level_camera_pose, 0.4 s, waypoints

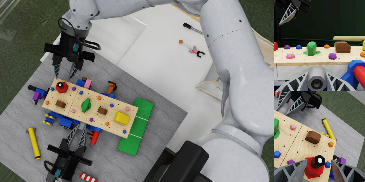R -219 934 263, -34 66 -67, -92 -39 8, 28. L -172 1016 121, 34 -1 94, 94 0 -34, 20. Camera 1240, 0 97 23, 100 0 0
R445733316466566433408461508028 L457754280534499594594500466020

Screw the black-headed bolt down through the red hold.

R444729314471580447425447460029 L457754280535499594594500465000
